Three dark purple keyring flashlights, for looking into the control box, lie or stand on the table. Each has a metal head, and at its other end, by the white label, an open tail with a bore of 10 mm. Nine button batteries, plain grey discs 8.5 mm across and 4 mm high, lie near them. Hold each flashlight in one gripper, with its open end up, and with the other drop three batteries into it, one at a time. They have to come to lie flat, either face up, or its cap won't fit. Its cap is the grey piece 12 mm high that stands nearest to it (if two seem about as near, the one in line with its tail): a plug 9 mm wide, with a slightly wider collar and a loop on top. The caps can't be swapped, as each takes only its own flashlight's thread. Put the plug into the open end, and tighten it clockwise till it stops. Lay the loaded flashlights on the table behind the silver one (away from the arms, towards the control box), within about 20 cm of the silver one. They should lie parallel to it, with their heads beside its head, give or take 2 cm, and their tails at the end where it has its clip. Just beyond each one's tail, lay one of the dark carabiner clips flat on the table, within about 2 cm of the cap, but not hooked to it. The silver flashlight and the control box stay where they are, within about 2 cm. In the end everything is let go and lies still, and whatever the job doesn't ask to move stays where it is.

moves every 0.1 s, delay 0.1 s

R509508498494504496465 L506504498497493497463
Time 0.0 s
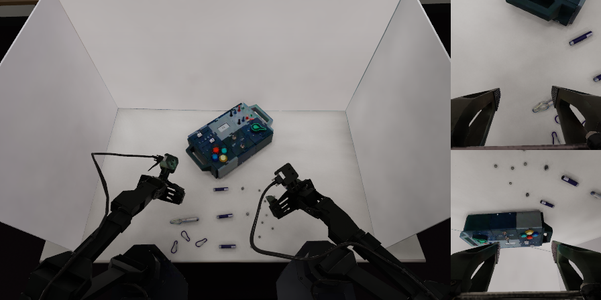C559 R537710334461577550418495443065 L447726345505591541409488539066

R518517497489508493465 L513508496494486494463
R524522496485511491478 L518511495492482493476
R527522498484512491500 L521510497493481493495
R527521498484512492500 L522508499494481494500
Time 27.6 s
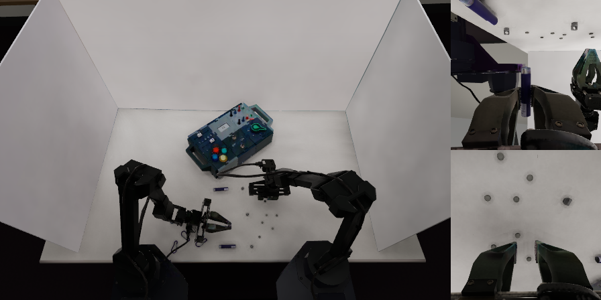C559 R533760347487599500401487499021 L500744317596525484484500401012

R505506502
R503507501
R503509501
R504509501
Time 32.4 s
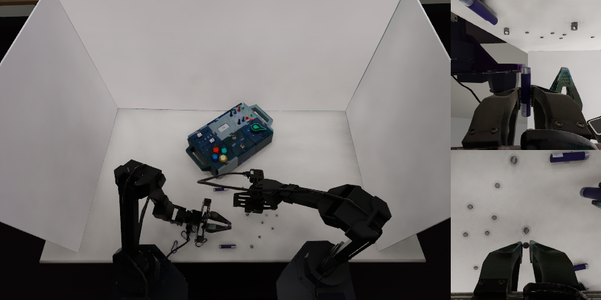C559 R517748330488599499401488509007 L500744317596525484484500401012

R457458472502502501500
R463465476
R471474482501501502500
R478480488
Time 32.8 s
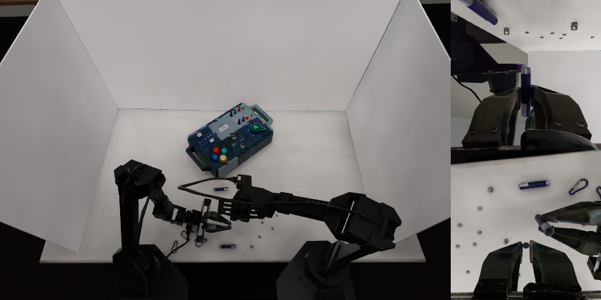C559 R505737320489599500401489512007 L500744317596525484484500401012

R481483492
R483485493501501502500
R485487495
R489493497
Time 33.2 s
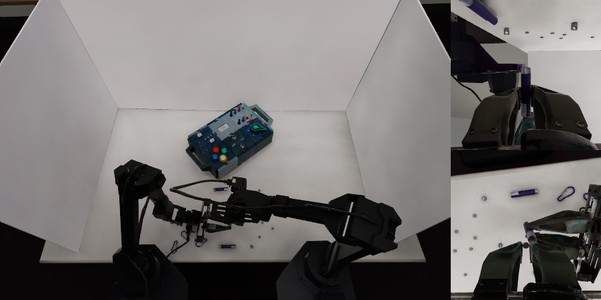C559 R501733317488599500402488514007 L500744317596525484484500401012

R492497499
R493501501
R495504501
R496505499
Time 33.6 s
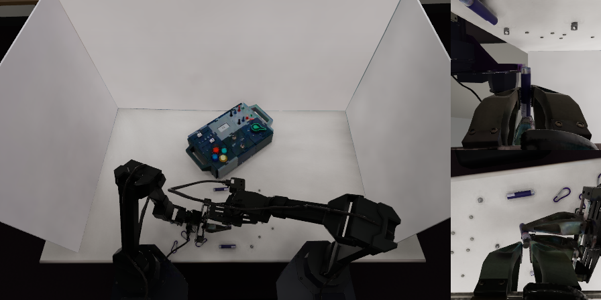C559 R499733316487599501402487514007 L500744317596525484484500401012

R497503499
R498502498
R499500498
R499500498
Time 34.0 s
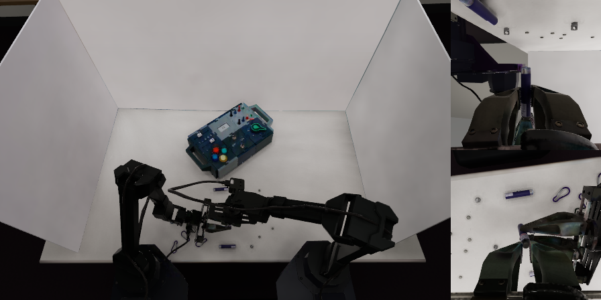C559 R499734317486599501402486514007 L500744317596525484484500401012

R499500498
hold
hold
hold
hold
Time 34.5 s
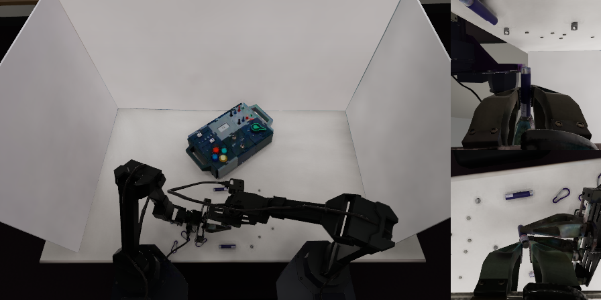C559 R499734316486599501402486514007 L500744317596525484484500401012

hold
R499499501500500500514
R500500501500500500514
R500500501500500500509
R499499501
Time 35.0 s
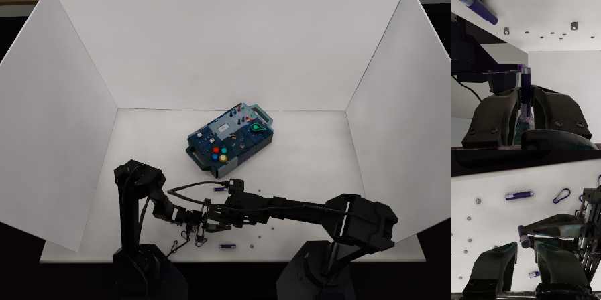C559 R499735316487599501402487514020 L500744317596525484484500401012

hold
hold
R508497512501499500500
R517496525
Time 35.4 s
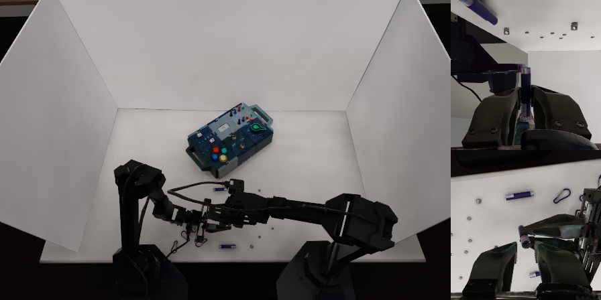C559 R499735316487599501402487513020 L500744317596525484484500401012

R517495525501499501500
R520502527
R522510526500499500500
R526517530500498500500
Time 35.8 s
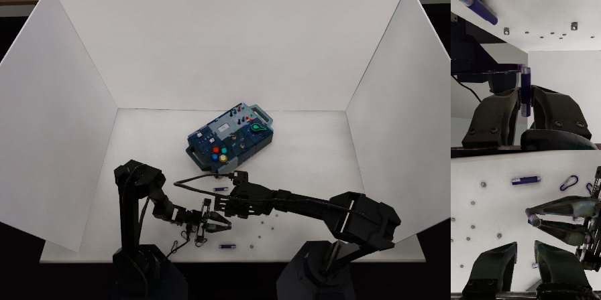C559 R504734324486599502401486510020 L500744317596525484484500401012

R527520530
R527521530499499500500
R527521529
R528521529499499499500
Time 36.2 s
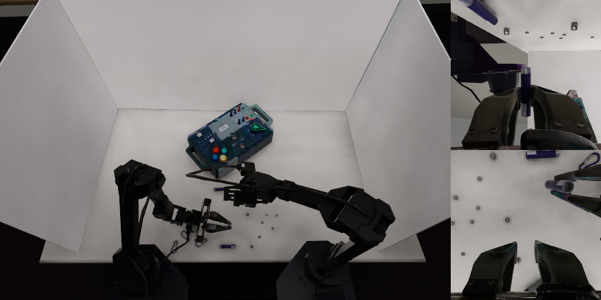C559 R511740335486599501401486507020 L500744317596525484484500401012

R528521529
R527521528499499499500
R526519531500499500500
R524518533
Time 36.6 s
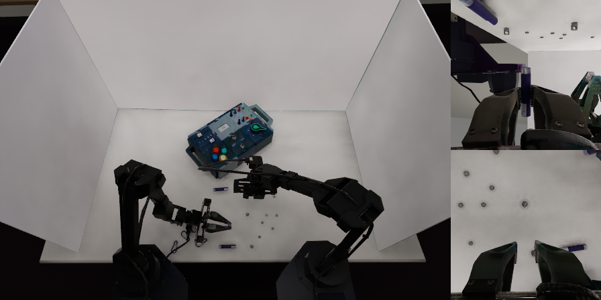C559 R520748345488599500401488504020 L500744317596525484484500401012

R523517533501499501500
R515510522
R512513517
R509516514501499501500
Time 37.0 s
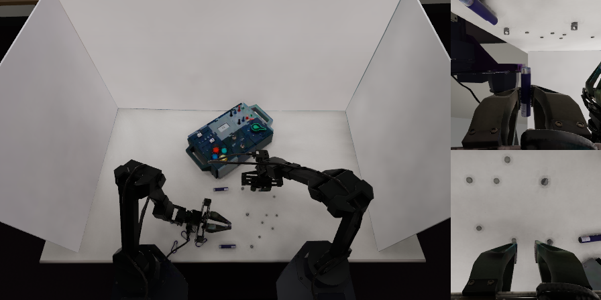C559 R526753354488599499401488502020 L500744317596525484484500401012

R509517514
R509514514501500501500
R508511511
R507509510
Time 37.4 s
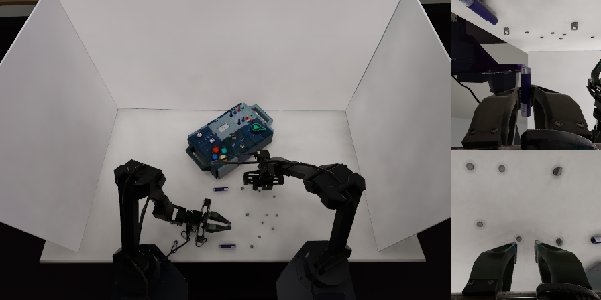C559 R529759358487599499401487500020 L500744317596525484484500401012

R505504508
R503504506
R501505504
R502506503
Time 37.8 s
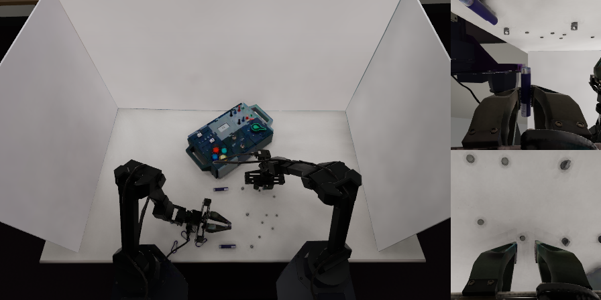C559 R530762359487599499401487500020 L500744317596525484484500401012

R501507503
R502506503
R502503502
R502500502
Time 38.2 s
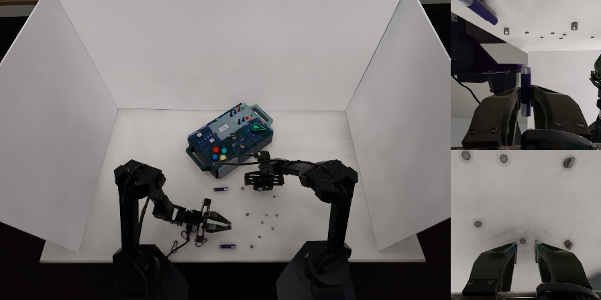C559 R530765359487599499401487500020 L500744317596525484484500401012

R502499502
R502499502
R502499501
R502499501
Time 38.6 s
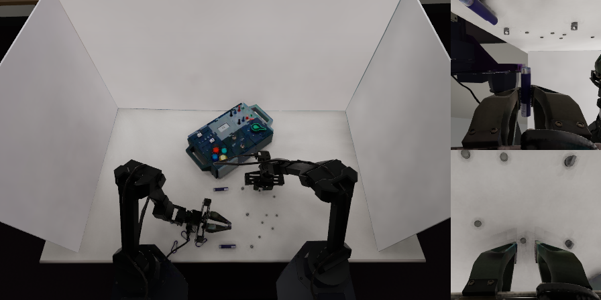C559 R530765360487599500401487500020 L500744317596525484484500401012

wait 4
R499502500
R500506500500499499500
R500508499
R500510498
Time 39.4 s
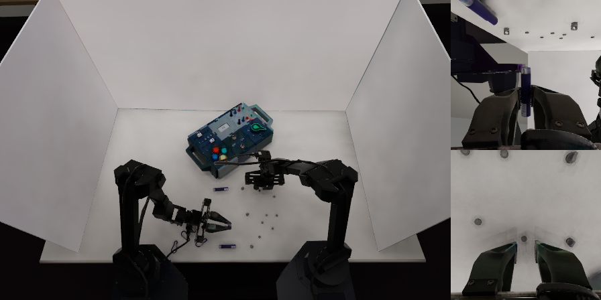C559 R530765360487599500401487501020 L500744317596525484484500401012

R500511498
R499511498
R499508498
R499506498
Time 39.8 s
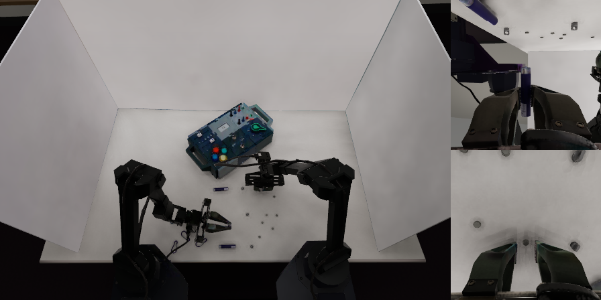C559 R530768360487599500401487500020 L500744317596525484484500401012

R499504498
R499502499
R499502498
R499502498
R499502499
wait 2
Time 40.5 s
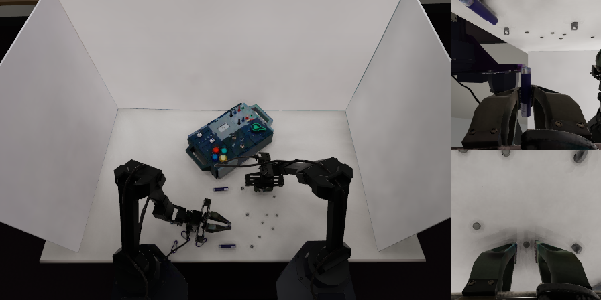C559 R530769360487599500401487500020 L500744317596525484484500401012

hold
R500501500500500500486
R499501500500500500486
R499501500500500500494
hold
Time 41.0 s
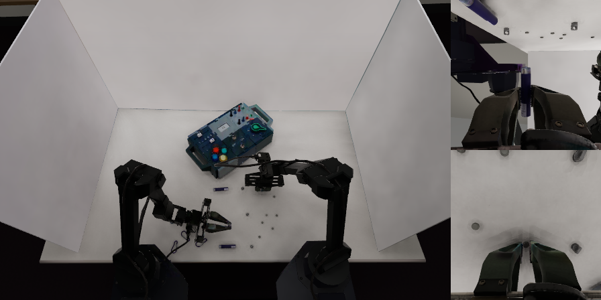C559 R530769360487599500401487500007 L500744317596525484484500401012

hold
hold
R492484489
R483468477500502500500
R472457464500502501500
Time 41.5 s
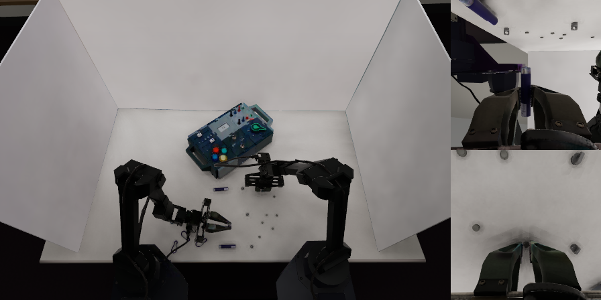C559 R529767359487599500401487502007 L500744317596525484484500401012

R466457457500502501500
R466460454500502500500
R467462454500502500500
R467462453500502500500
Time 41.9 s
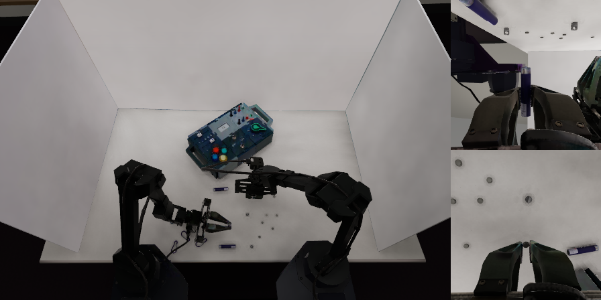C559 R519753345487599501401487506007 L500744317596525484484500401012

R468462454500503500500
R468463454500503500500
R468463455
R472470463500501500500
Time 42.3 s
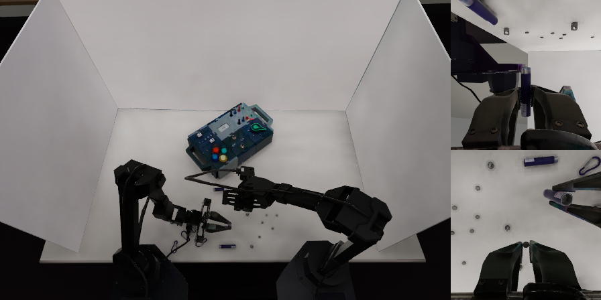C559 R508741329487599501401487511007 L500744317596525484484500401012

R477476473501501501500
R484483482
R486486486501502501500
R488488490
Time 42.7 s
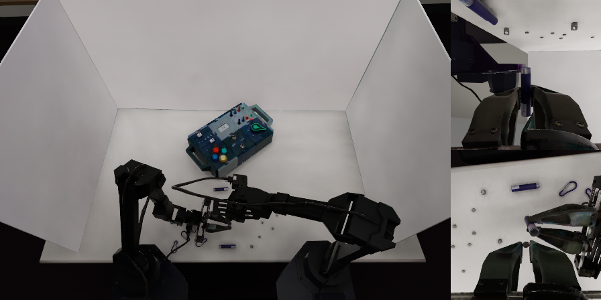C559 R502734319488599501402488513007 L500744317596525484484500401012

R489490491
R492491495
R495496497
R496500499
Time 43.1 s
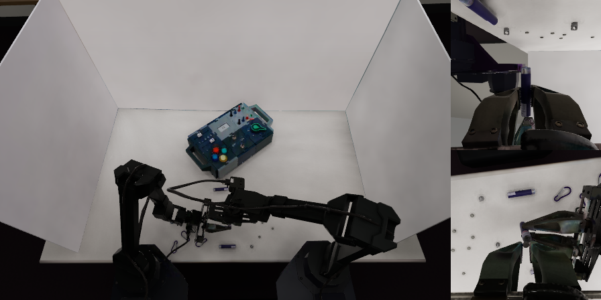C559 R500732317488599501402488514007 L500744317596525484484500401012

R497504500
R498506499
R500508498
R501507497
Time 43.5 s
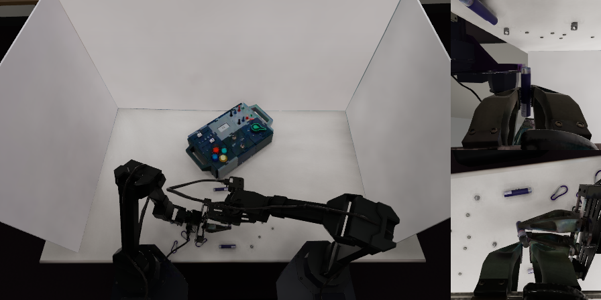C559 R498733317486599502402486514007 L500744317596525484484500401012

R501504497
R501503497
R501503497
R501503497
R501502497
R501501498
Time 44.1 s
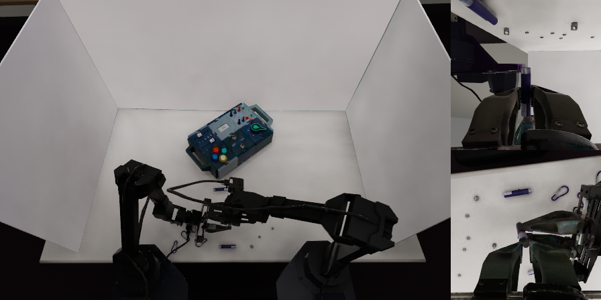C559 R498734317486599502402486514007 L500744317596525484484500401012

R501502498
hold
hold
hold
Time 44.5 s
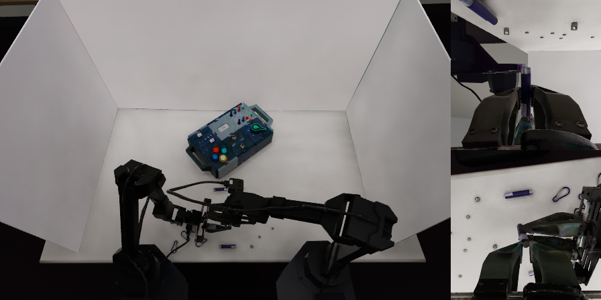C559 R498734316487599502402487514007 L500744317596525484484500401012

hold
hold
R501500501500500500514
R500500501500500500514
R500500501500500500510
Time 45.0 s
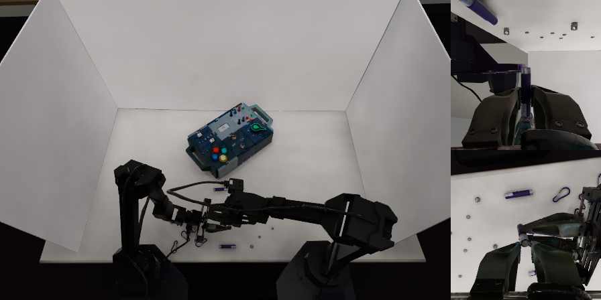C559 R499734316487599502402487514015 L500744317596525484484500401012

hold
hold
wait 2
R510497511500503499505
R521496521499505498505
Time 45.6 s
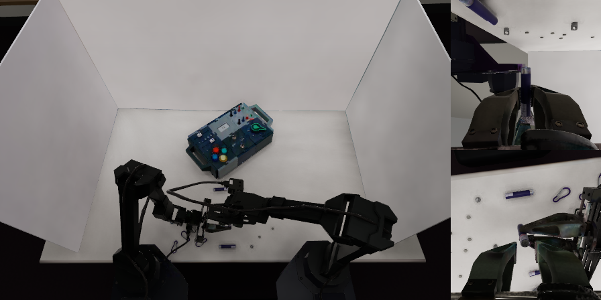C559 R499734316487599502402487514022 L500744317596525484484500401012

R527493528499506498500
R528499530499507498500
R528506529500507498500
R530511529500507497500
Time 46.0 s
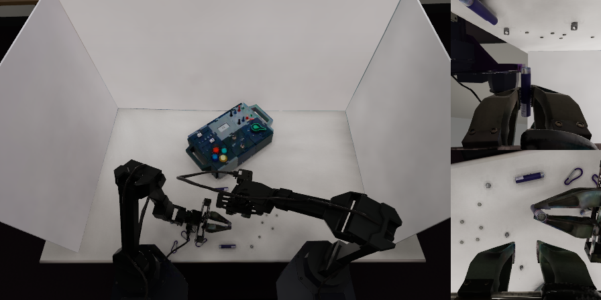C559 R507734325490600501403490521025 L500744317596525484484500401012

R522509521500505498500
R516520514499505497500
R512530512499506497500
R513537512499507496500
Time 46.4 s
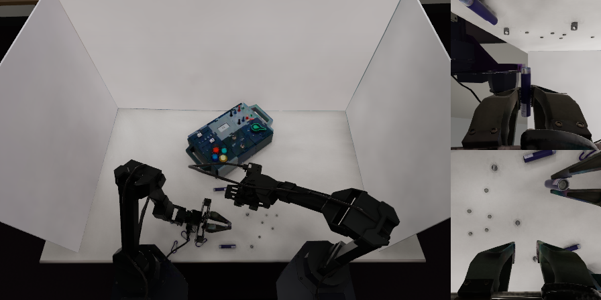C559 R513739332493600502404493527025 L500744317596525484484500401012

R511527509499505497500
R507526506499505498500
R503527502500504498500
R502527501500504498500
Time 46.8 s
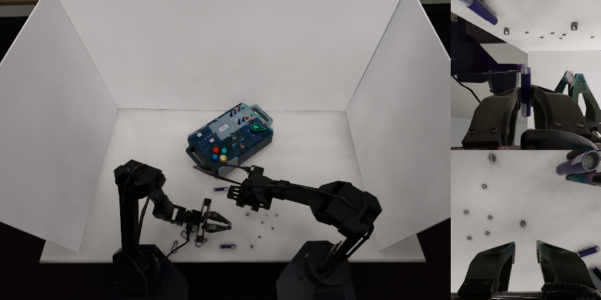C559 R516749335497600501406497533025 L500744317596525484484500401012

R502524500500504498500
R501519500500503499500
R501516499500502499500
R502512499
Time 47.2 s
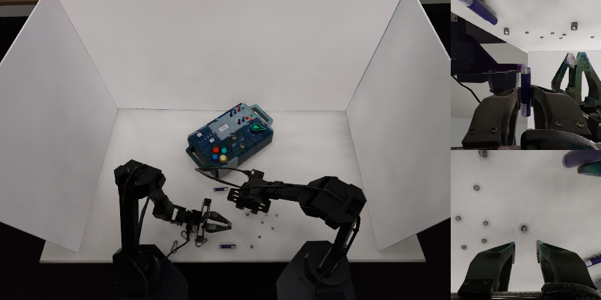C559 R516757336499600501407498537025 L500744317596525484484500401012

R502510499
R502509499
R501509499
R501509499
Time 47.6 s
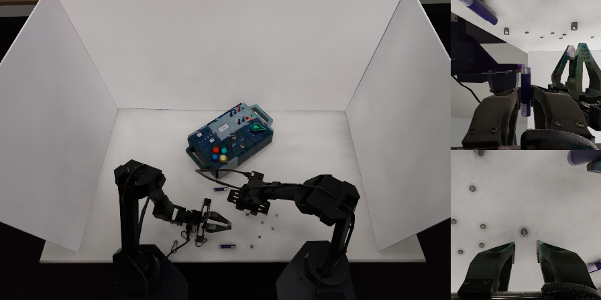C559 R516760336499600501407499538025 L500744317596525484484500401012

R501508500
R502505498
R502503498
R502501499
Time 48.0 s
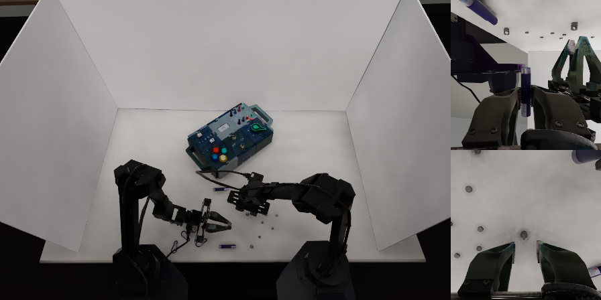C559 R516762336499600501407499538025 L500744317596525484484500401012

hold
hold
R502501499
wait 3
R500503499499499500500
R500507498499497500500
R499508498500496500500
R499508499
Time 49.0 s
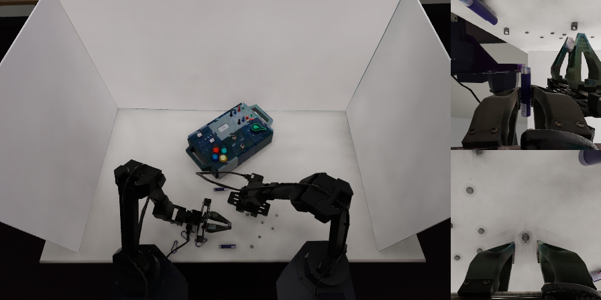C559 R516764335499600500407499537025 L500744317596525484484500401012

R500508499
R500508499
R499505500
R499503499
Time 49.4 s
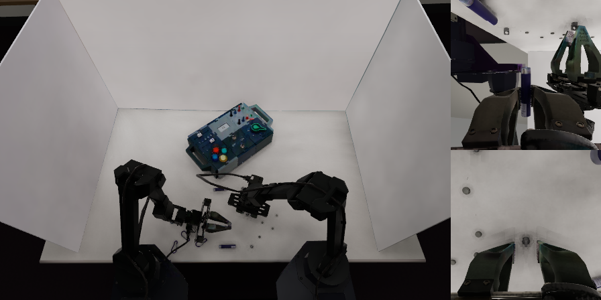C559 R516766335499600501407499536025 L500744317596525484484500401012

hold
hold
hold
hold
R500500499500499499475
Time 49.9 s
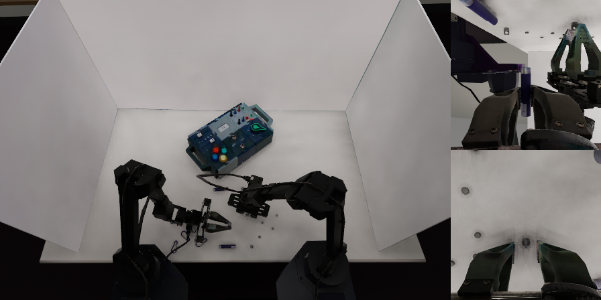C559 R516767335499600501407499536025 L500744317596525484484500401012

R499500499500499499475
R499499499500499500488
hold
R498499500
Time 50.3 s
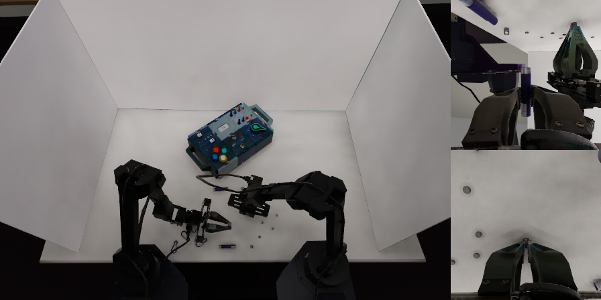C559 R517767335500600501406499535002 L500744317596525484484500401012

R498499500
R499479500500495500498
R498459500500491500498
R496446500501485501498
R493445501501481502498
R486449494501478502498
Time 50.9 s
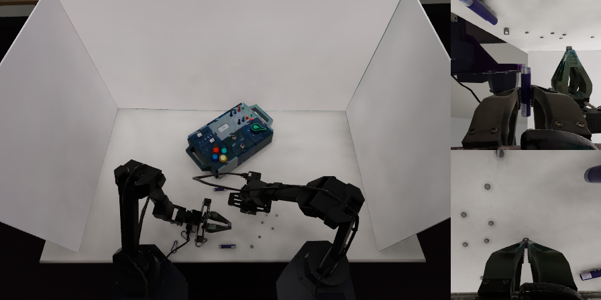C559 R517755333501600499402501522002 L500744317596525484484500401012

R480453489502478501498
R473458482502478501498
R470459479502478502498
R469460478501478502498
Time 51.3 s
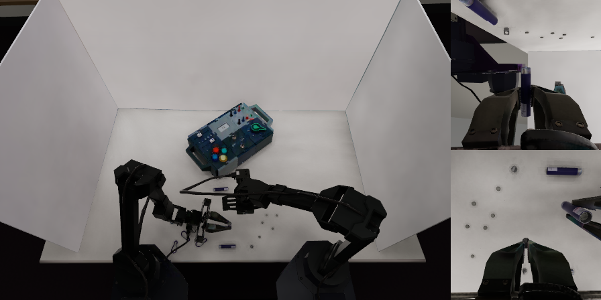C559 R512741327501600499400501494002 L500744317596525484484500401012

R469460477501478502498
R479472487502462502499
R487484496502446502498
R494492503502439502499
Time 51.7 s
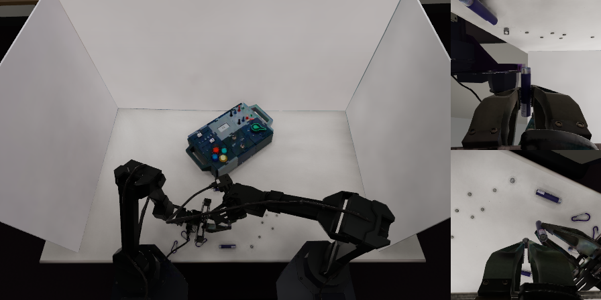C559 R504731319501600499411500454002 L500744317596525485484500401012

R495493505502438502499
R495493505502437502498
R496494505501438502498
R496494505501438502498
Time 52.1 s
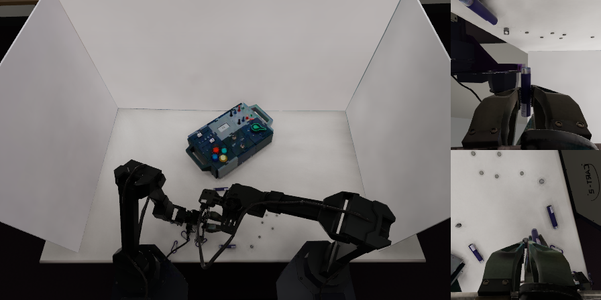C559 R505731319501600499474499404002 L500744317596525485484500401012

R496494505502438502498
R488487497501454502498
R480480489501469502499
R482485490501485502499
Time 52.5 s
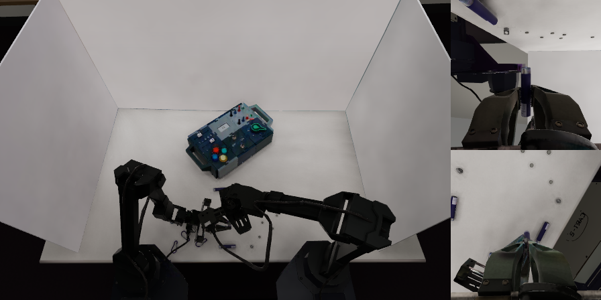C559 R504730319502600499541498409002 L500744317596525485484500401012

R488494495501494502498
R494501502
R495503504
R496505504
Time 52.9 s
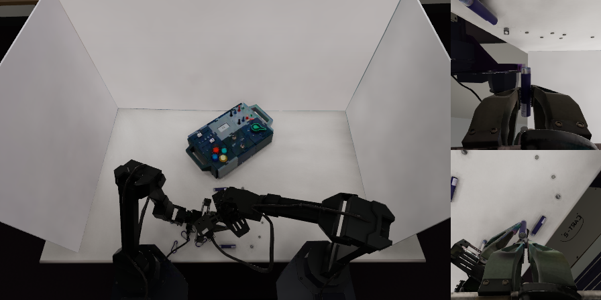C559 R501728316501600500550499413002 L500744317596525485484500401012

R498504502
R499503502
R499501502
hold
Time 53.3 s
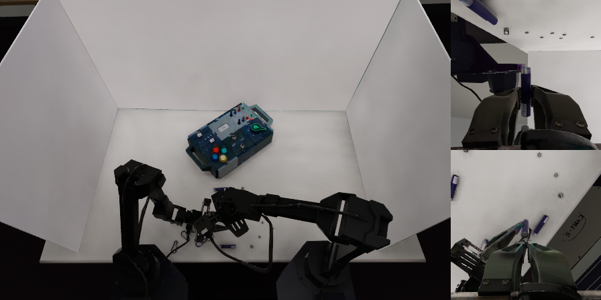C559 R500729316500600500550500413002 L500744317596525485484500401012

hold
R502506500
R504509500
R503508500
R501507502
R500508502
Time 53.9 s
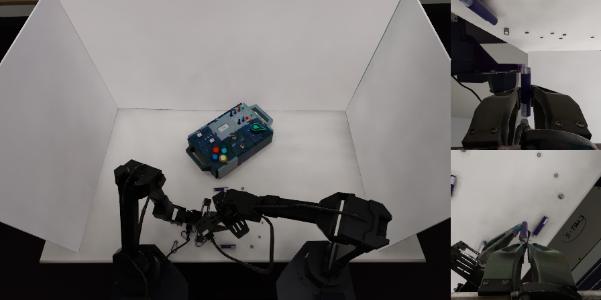C559 R501731316500600500550500413002 L500744317596525485484500401012

R500510502
R500510502
R499509502
R500506502
